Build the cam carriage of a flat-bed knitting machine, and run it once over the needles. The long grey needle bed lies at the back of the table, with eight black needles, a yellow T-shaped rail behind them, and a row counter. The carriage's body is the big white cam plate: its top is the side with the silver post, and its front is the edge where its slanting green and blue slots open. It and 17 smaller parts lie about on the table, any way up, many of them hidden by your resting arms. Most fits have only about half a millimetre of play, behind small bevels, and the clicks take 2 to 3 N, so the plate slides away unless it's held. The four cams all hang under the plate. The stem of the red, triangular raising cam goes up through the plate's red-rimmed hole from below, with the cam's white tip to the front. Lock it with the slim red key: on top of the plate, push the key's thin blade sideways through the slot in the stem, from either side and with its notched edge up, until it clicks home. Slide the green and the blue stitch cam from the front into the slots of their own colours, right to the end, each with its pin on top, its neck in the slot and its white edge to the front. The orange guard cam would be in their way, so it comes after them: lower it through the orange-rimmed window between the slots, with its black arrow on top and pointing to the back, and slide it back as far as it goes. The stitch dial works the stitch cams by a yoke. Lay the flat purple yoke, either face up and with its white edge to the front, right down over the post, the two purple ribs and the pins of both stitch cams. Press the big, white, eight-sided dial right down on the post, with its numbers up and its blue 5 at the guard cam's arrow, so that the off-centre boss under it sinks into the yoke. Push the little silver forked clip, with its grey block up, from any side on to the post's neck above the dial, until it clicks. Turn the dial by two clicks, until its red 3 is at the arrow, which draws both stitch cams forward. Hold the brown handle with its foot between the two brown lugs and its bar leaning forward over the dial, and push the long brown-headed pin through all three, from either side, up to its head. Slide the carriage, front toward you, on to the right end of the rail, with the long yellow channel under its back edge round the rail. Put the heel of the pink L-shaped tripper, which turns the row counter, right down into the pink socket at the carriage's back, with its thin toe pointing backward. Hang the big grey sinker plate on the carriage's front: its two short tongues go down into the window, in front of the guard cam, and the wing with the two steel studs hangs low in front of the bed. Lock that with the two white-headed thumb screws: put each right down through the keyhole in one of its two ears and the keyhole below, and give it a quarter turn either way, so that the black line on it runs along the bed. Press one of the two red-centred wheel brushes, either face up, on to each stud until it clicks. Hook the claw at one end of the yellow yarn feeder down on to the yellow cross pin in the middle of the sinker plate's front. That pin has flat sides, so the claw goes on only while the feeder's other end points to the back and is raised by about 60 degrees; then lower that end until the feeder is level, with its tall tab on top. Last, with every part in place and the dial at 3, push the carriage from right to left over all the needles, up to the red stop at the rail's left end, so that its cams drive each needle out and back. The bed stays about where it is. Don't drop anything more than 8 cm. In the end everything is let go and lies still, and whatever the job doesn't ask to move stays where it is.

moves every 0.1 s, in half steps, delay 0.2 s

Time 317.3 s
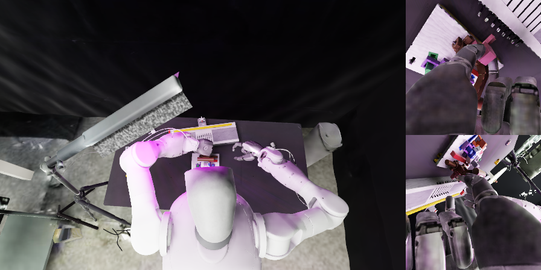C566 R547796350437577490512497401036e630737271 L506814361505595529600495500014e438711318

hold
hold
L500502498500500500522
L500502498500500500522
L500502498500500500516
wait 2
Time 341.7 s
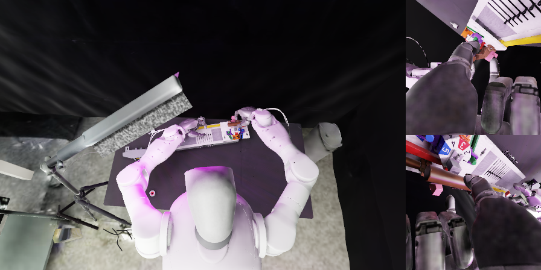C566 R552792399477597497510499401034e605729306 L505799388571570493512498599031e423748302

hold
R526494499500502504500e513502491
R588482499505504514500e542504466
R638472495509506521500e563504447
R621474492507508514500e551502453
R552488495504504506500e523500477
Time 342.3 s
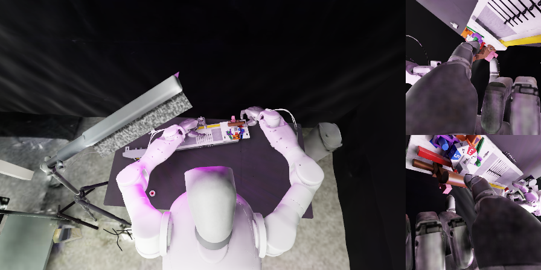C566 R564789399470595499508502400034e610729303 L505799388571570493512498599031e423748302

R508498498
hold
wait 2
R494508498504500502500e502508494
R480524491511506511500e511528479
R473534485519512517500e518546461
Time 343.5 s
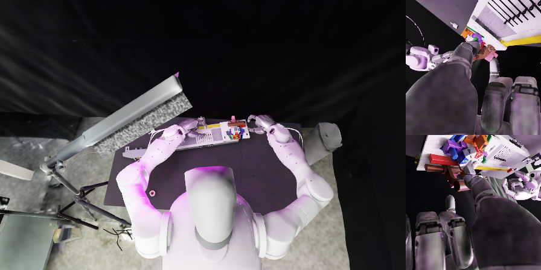C566 R569792394452585523492522403034e620740288 L505799388571570493512498599031e423748302

hold
hold
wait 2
R502500500500500500509
R500500500500500500509
R500500500500500500505
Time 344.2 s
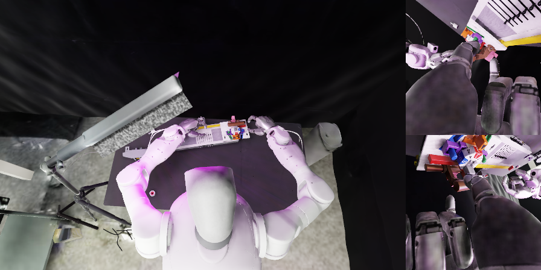C566 R569792394452584525490523403036e621741286 L505799388571570493512498599031e423748302

hold
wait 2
R498512500
R496524500
R494524498
R490520497
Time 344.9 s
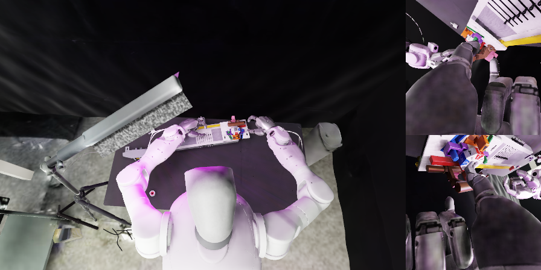C566 R569794394452584525490523403042e620741286 L505799388571570493512498599031e423748302

R486520497
R482514497
R480506497
R478502497
R476502497
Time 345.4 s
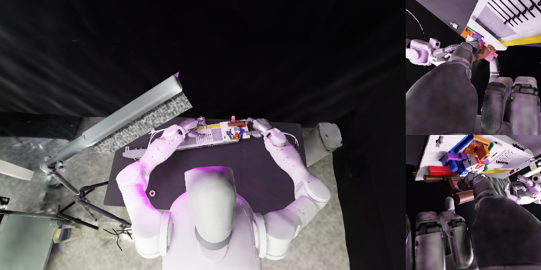C566 R566798393452584525490523403042e619743287 L505799388571570493512498599031e423748302

R472502496
R470502494
R474502495
R476502495
R478500495
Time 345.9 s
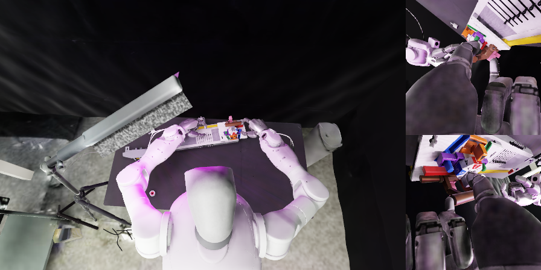C566 R560799392452584525490523403042e618744288 L505799388571570493512498599031e423748302

R478500497
R482502497
R482502497
R484502497
R484500495
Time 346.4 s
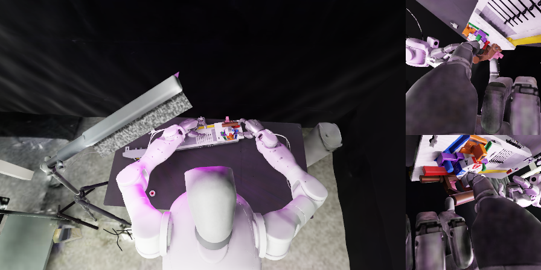C566 R555799392452584525490523403042e617745288 L505799388571570493512498599031e423748302

R486500495
R488502497
R488502497
R492502498
R494502498
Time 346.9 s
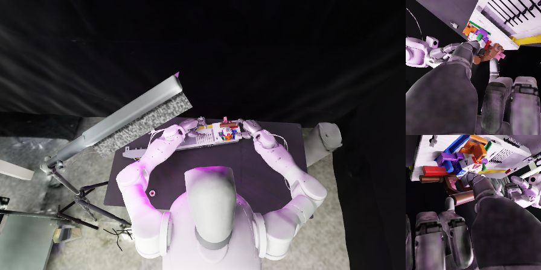C566 R552798391452584525490523403042e616745289 L505799388571570493512498599031e423748302

R492500498
R490500497
R490502497
R490502497
R490502497
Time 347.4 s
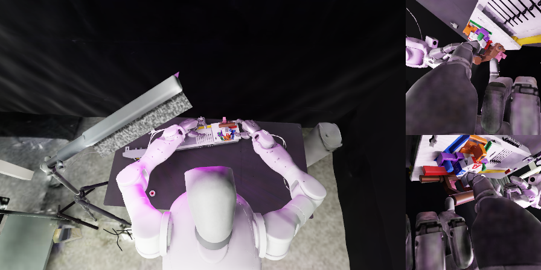C566 R551798391452584525490523403042e616746289 L505799388571570493512498599031e423748302

R492502498
R492500498
R490500497
R490502497
R490502497
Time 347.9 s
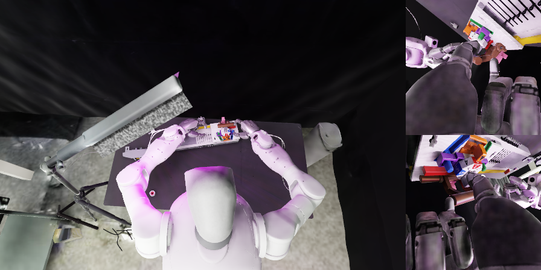C566 R549798391452584525490523403042e615746289 L505799388571570493512498599031e423748302

R492500498
R496500498
hold
hold
hold
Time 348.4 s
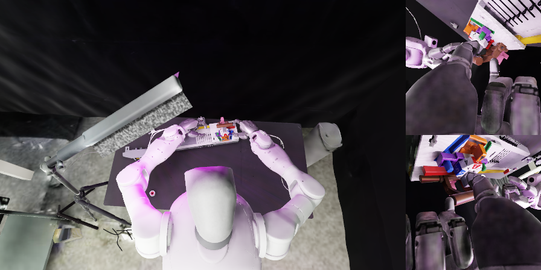C566 R547798390452584525490523403042e615746289 L505799388571570493512498599031e423748302

R508484500e506492498
R528450504e520478493
R534440508e523474491
R520468505e510486495
R504494500
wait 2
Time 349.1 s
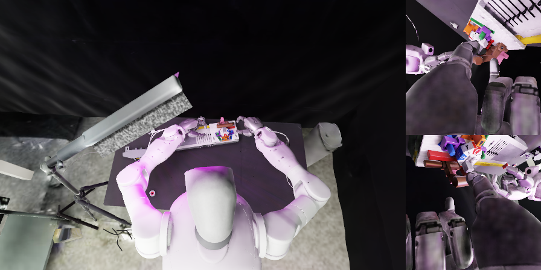C566 R552790391452584525490523403042e618742288 L505799388571570493512498599031e422747301

hold
L484500499500498502500e490498495
L444504499501496510500e467490484
L392508496501492520500e442478469
L352504490502490528500e422468454
L333500481502488532500e417460443
L331496473502488532500e421456436
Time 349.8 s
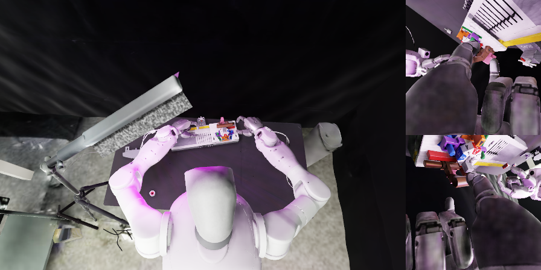C566 R552790391452584525490523403042e618742288 L489799387564577496509498600031e415744297

L346490468502488530500e433456436
L377490469501490526500e449462447
L425492480499494516500e472476466
L472496493500498506500e491490487
L496500500
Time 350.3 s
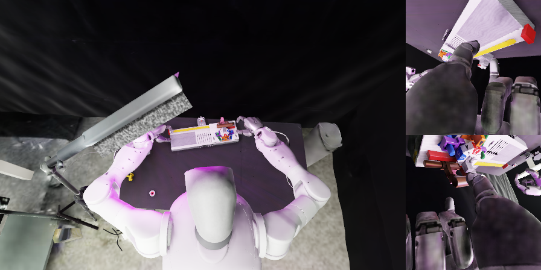C566 R552790391452584525490523403042e618742288 L452798380542591502500498600031e398734283

hold
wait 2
L468512490500498506500e491494487
L394534464501492524500e474480457
L315550432500486542500e458462424
L279546406497486550500e457450410
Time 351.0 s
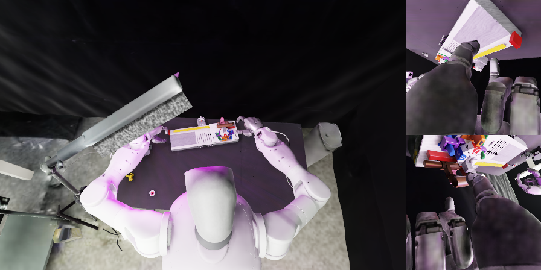C566 R552790391452584525490523403042e618742288 L444799377536593503498497600031e395732279

L299528403496488546500e466446416
L370512429496492530500e481460445
L450504469497498512500e493484478
L490500493
hold
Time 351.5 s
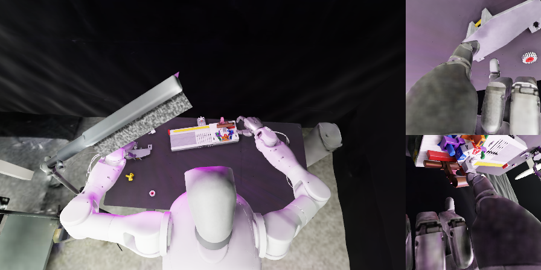C566 R552790391452584525490523403042e618742288 L401807358502600503490497599031e387722262

hold
hold
L500504500500500500515
L502506500500500500515
L502508502500500500521
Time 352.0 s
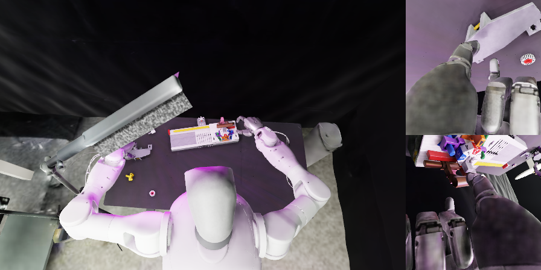C566 R552790391452584525490523403042e618742288 L400808358501600502490498599034e387722261

L500508500500500500515
L500508500500500500515
L500510500500500500509
L502510500500500500505
L502508500
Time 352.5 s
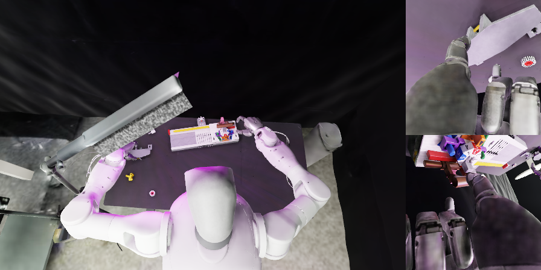C566 R552790391452584525490523403042e618742288 L400809358501600502490498599063e387722262

L500506500
L500506500
L500508500
L500508500
L500508500
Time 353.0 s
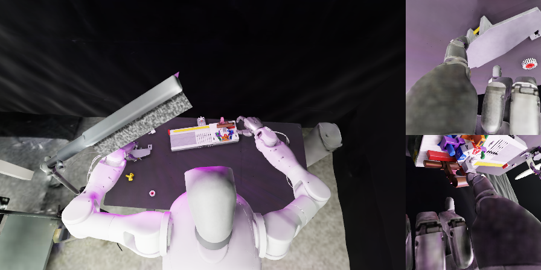C566 R552790391452584525490523403043e618742288 L400811358501600502490498599065e388723263

L500508500
L500508500
L500508500
L502506500
L502504500500500500460
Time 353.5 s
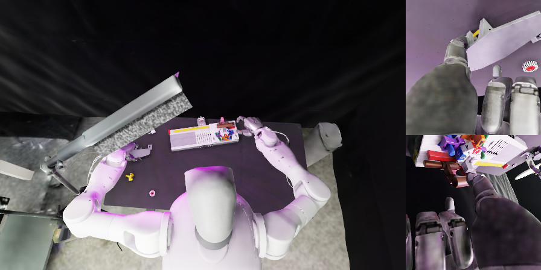C566 R552790391452584525490523403043e618742288 L400813358501600502490498599065e388724263

L500502500500500500460
L500500500500500500460
L500500500500500500460
L500500500500500500460
hold
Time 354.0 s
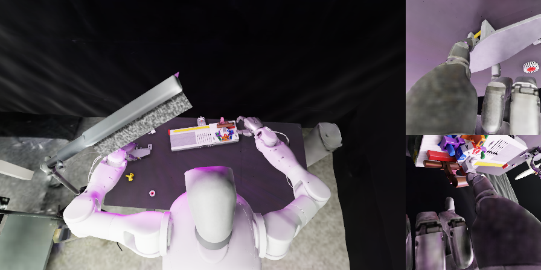C566 R552790391452584525490523403043e618742288 L400814358501600502490498599049e388724263

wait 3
L512486503498498494490e500496498
L548452503495494482490e496488492
L584412501490490467490e493476484
L603392489486494463490e493472480
L597396483488500467490e493474480
L565430481491502479490e497482486
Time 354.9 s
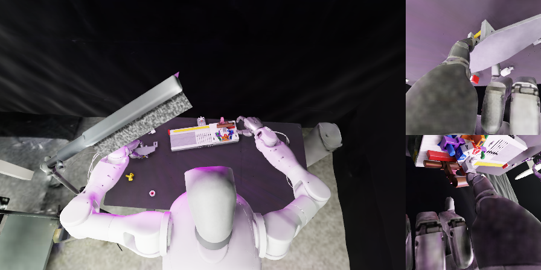C566 R552790391452584525490523403043e618742288 L414801357519598496486507599049e387722261

L525470491496500492490e498492494
L504494500
hold
L500498500
hold
